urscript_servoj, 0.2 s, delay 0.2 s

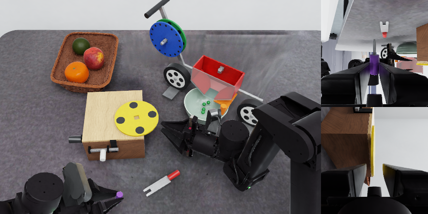R joints 28 115 28 86 -34 87, 312 -19 112, 44 90 -3, 1 3 100, 28. L joints -55 28 5 -4 6 4, 124 90 107, 39 -80 -46, 90 44 -1, 14. Camera -138 0 753, 63 -1 -78, 0 -100 1
servoj([0.4842, 2.0096, 0.4838, 1.4961, -0.5986, 1.5226]) # right
rq_move(173) # right
servoj([-0.9650, 0.4879, 0.0923, -0.0684, 0.0968, 0.0695]) # left
rq_move(214) # left

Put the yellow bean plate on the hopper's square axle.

servoj([0.5354, 2.0257, 0.5076, 1.4908, -0.5115, 1.5251]) # right
rq_move(255) # left
